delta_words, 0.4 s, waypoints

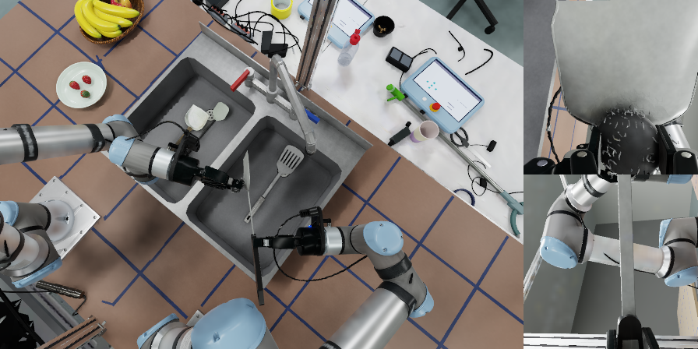R -16 685 -55, -98 -19 0, -19 98 -4, 20. L -68 681 92, 95 17 -27, 18 -98 4, 40. Camera 976, -1 98 18, 100 1 0

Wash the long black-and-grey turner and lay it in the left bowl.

R right 0 tipaway 0 close 20 L right 1 down 3 away 36 tipaway 0 close 40
